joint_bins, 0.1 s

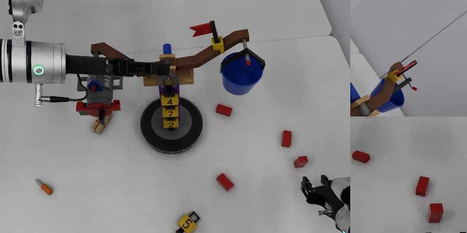R joints -1 65 -164 -104 -50 43 -234, 273 -364 69, 70 -2 -71, -3 -100 0, 36. L joints -69 -67 164 64 165 -53 59, 404 -33 368, 6 -95 -32, -60 -29 75, 30. Camera 93 -28 799, 46 -5 -89, -11 -99 0

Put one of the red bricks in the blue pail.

135 134 129 140 132 122 129 143 128 128 128 128 128 128 128 114
